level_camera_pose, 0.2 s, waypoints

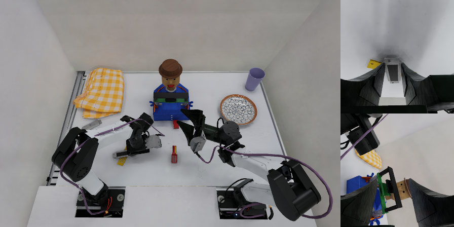R 31 683 403, -95 -15 26, 23 -92 31, 61. L -201 917 353, 0 100 0, 18 0 -98, 33. Camera 935, -2 85 53, 100 2 0
R508671351405485526523408531061 L450729338500600500518500402033

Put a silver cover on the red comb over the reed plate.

R508671351405485527523408530062 L450729338500600501518501402000
